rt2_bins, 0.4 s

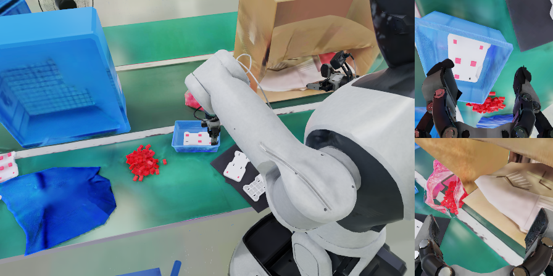R 358 -348 215, 94 24 -24, 25 -97 -1, 120. L 456 90 88, 3 4 -100, -92 39 -1, 77. Camera -57 514 976, 46 -37 -81, -62 -79 0

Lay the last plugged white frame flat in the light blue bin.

0 128 128 128 128 128 128 0 89 124 128 131 128 183 91
